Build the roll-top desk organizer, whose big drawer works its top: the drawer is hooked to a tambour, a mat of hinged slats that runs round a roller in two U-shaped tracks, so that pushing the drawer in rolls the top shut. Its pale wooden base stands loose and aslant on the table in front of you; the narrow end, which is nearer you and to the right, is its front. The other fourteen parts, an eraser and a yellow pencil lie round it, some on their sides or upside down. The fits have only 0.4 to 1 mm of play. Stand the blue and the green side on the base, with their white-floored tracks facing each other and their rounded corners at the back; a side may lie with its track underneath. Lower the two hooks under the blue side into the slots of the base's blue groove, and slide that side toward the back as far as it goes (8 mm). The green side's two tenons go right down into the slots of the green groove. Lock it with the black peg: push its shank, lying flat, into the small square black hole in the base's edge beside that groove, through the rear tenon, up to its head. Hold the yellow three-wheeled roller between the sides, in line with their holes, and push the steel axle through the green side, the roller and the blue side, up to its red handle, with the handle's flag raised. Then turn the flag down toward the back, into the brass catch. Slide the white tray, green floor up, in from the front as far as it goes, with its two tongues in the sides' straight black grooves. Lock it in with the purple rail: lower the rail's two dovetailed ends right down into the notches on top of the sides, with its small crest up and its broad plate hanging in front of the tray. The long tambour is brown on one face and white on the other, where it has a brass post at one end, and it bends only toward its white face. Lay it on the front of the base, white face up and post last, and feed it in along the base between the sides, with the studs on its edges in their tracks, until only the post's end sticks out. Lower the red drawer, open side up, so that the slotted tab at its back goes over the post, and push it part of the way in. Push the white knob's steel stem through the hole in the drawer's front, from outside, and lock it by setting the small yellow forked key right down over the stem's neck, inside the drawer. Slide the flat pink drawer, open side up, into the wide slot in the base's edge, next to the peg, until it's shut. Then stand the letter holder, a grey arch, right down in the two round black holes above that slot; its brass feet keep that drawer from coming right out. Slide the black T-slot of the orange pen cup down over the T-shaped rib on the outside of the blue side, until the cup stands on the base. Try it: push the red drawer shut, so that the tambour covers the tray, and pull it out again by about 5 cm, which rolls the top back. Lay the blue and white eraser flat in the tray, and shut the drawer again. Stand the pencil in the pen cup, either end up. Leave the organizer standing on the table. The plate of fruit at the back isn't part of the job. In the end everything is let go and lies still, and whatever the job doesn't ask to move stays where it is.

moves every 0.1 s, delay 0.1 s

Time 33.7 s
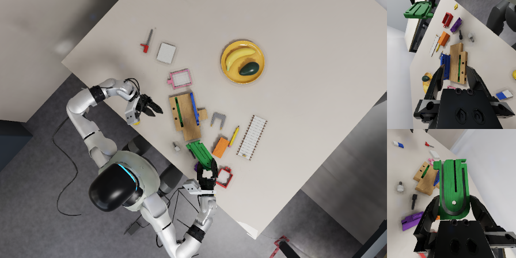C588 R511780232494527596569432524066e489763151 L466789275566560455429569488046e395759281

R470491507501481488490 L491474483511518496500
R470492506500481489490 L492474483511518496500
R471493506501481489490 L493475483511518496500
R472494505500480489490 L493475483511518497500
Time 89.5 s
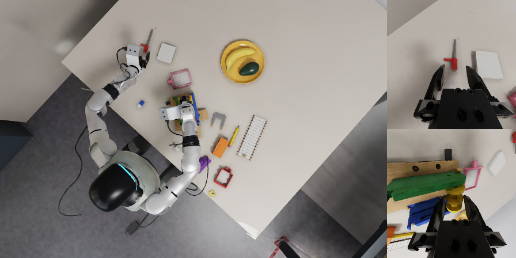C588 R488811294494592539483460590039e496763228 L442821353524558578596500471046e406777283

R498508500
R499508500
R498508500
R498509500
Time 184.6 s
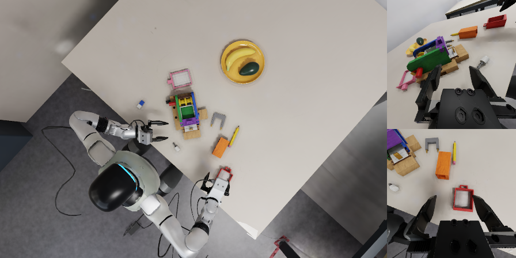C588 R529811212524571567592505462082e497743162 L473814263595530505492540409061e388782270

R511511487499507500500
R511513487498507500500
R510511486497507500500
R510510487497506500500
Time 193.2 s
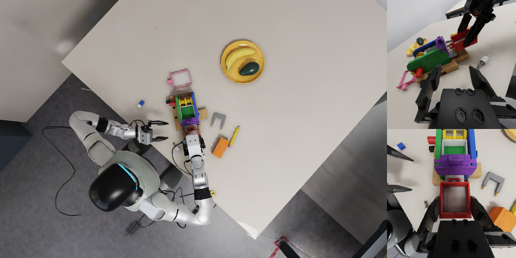C588 R499816256483571568598504520060e508775180 L473814263595530505492540409061e388782270

R501504498
R501502498
R501502499
hold
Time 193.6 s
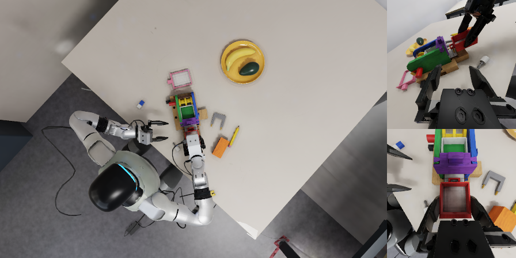C588 R500816255484572568598504519060e508775180 L473814263595530505492540409061e388782270

hold
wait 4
R498501500
R498502501500499501490
R498503501
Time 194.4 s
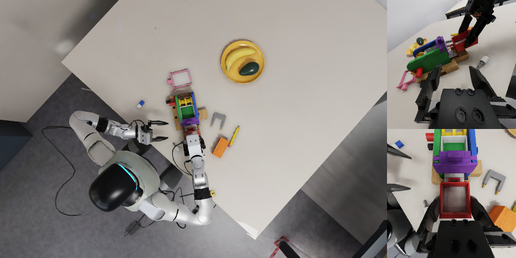C588 R499817255483572568598505519060e508775180 L473814263595530505492540409061e388782270

R499504501
R500505500
R500507500
R500509499
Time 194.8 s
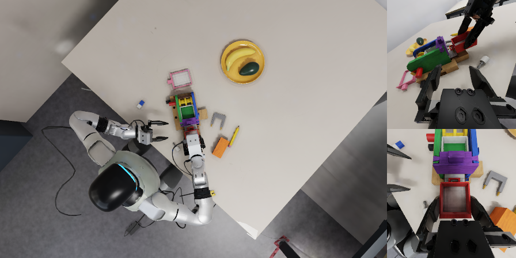C588 R499817257482570569598505520060e508776180 L473814263595530505492540409061e388782270

R500512497
R500508501
R500506504499500499490
R499506504
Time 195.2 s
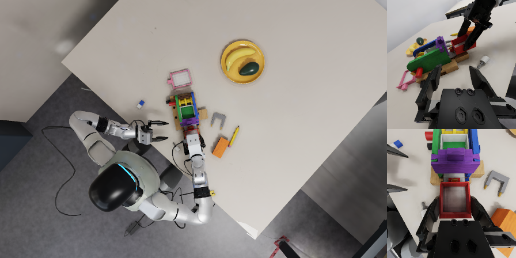C588 R499820257482571569598505520060e508777181 L473814263595530505492540409061e388782270

R498502506
R498498508501500500490
R498498508
R498498509
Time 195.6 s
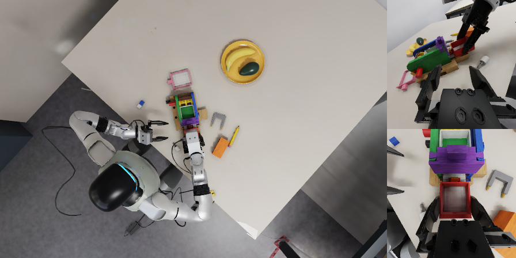C588 R499821259483572568598505520060e508779183 L473814263595530505492540409061e388782270

R498498508
R498498508
R498498508
R498498508
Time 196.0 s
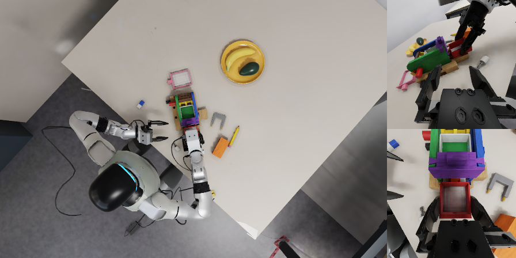C588 R498821261483572568598505520060e508779185 L473814263595530505492540409061e388782270

R498498508
R497498509
R498498508
R498499508
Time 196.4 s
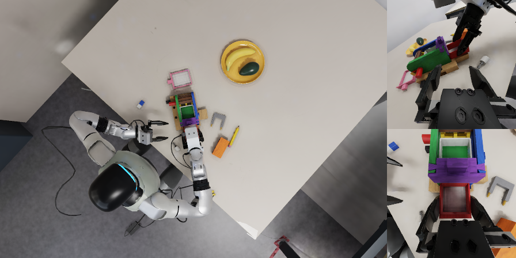C588 R498821263483572568598505520060e508780188 L473814263595530505492540409061e388782270

R499499507
R500500500
R500500500
hold
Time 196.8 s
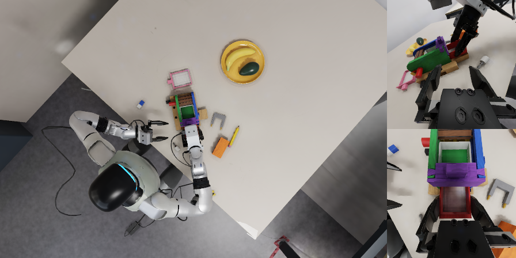C588 R498821265483571568598505519060e508780189 L473814263595530505492540409061e388782270

hold
hold
R499500501500500500514 L492500501500503500500
R499500500500500500509 L485500502500505500500
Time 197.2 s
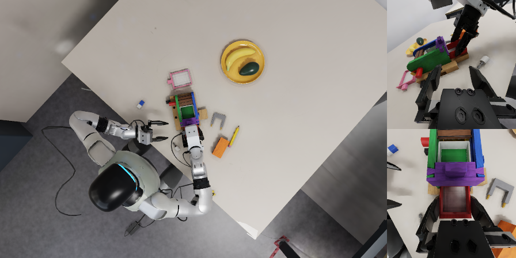C588 R498821265483571568598505519061e508780188 L472814263595530504492540409061e388781270

R500492496500500500507 L478500503499509500500
R502482493 L477497503499512498500
R501472489501499500500 L482495502499516498500
R499467488501497500500 L487494501499519498500
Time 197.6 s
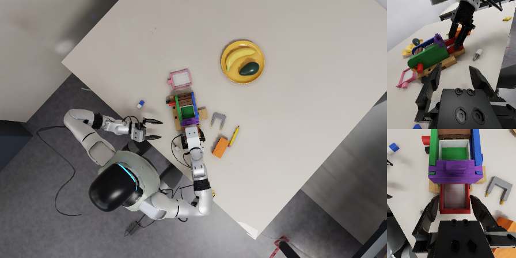C588 R498819262483572567598505520069e508778187 L465814263595531493481540410061e386776271

R494466481501492501500 L499493500499520499500
R488467476502487502500 L507493501499518499500
R488475480502488501500 L509495501500512500500
R484484478503486502494 L514497500500510501500
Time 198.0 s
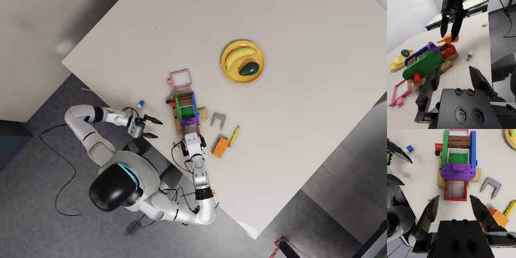C588 R498809255478572565596504528069e510771180 L466812262591529471461540417061e388774274

R480493471502484502494 L520498498501511501500
R486496474502487500500 L519499500500508501500
R483502477503485500493 L514502501500505502500
R483508479503485500494 L512502502500503502500
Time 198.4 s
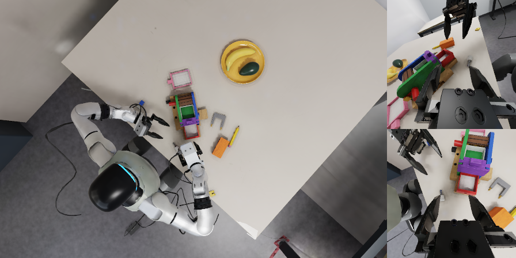C588 R492807246465571562590507543062e508766172 L472811260587528459451541423061e393777276

R486512478502486500500 L513500502
R488514486502489500493 L510500503500501501500
R491515493501492500494 L507500504
R494516496500494500500 L505500504
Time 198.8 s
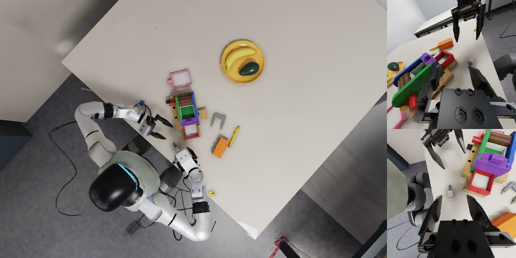C588 R486811240455569557582506557052e506766168 L476811259585529455447541426061e395779277

R496515496500495500500 L504500504
R497513495500497500500 L504499504
R497510496499498500500 L504498504
R497509498499499500494 L504498504
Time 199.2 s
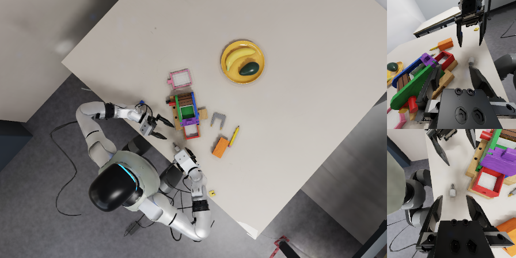C588 R485815240453569556579505561052e505769169 L476811259585530456447540426061e396780277

R497509499499499500494 L503498504
R498510499 L503498503
R499509499 L502498503
R499506498 L502498503
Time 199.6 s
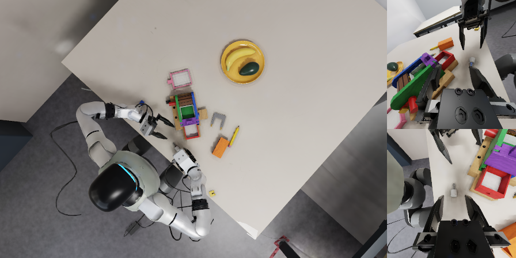C588 R484818240452569554578505562047e505770169 L477811259585530456447540425061e396780277

R500503498 L502498503
R500502498 L501499503
R500502498 L500500502
R500502498
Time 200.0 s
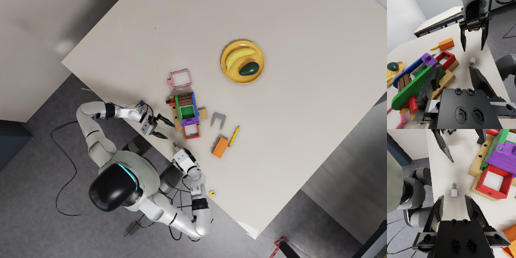C588 R483818240452569554578506562047e505771170 L477811260585530456447540425061e396780277

R500501498
hold
hold
hold
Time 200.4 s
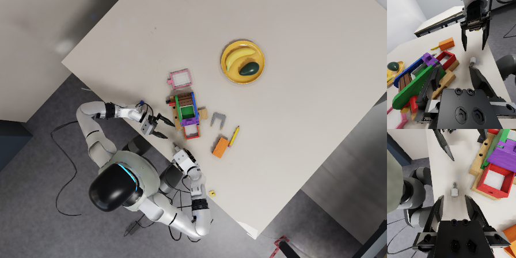C588 R484818240452569554579506562047e505771170 L477811260585529456447540425061e396780277

hold
R498507503500502500495 L499494502499498500487
R496514507500503501495 L498488504498496500487
R495520508500503500492 L498478507495492499480
R496522508500502500494 L498473508493490498486
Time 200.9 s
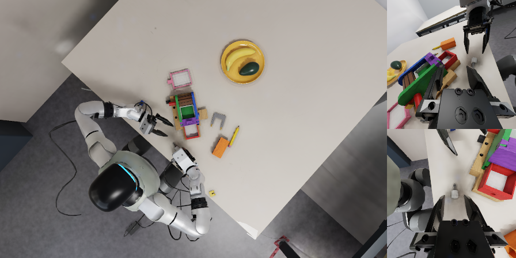C588 R482822242453568556580506560040e505774171 L476808262587529460451539422043e394776277

R497518505 L500467511491486498479
R498513504 L502463512489483498486
R499508502 L504464512488481500481
R498505502 L506468511487481501487
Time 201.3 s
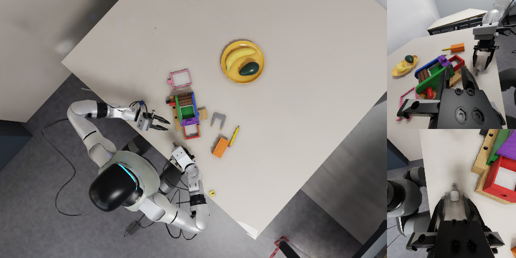C588 R481827243454568556580506559037e504778172 L476798266593525472465533412020e391770277

R498502501500499500464 L508475509486481502493
R498501501500499500464 L509480508487481503500
R499491499500500500478 L509487505487482505500
R500482497500500500484 L510492502487482507500
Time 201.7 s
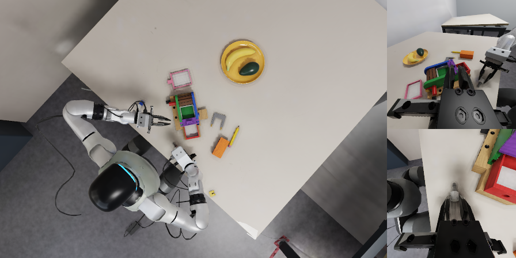C588 R482828243454569556580506559018e504777171 L478788271597525493489516402009e391764278

R506476487502503501484 L511501496488483510500
R510475479505505503484 L512508491489485512500
R509481483505505503490 L507512492493491511500
R513483487508507504490 L508521488494492512500
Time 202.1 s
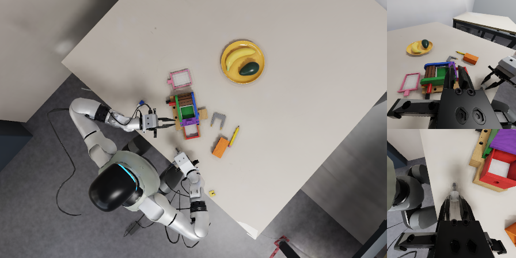C588 R485822236457569558584506555018e503771166 L483787270595532506505504400009e396768281

R519486485510510505490 L511529485495491514500
R525490482509511504490 L513529481495494513500
R525490493510511502490 L510535486499495513500
R525492500509512502490 L510538489501496511500
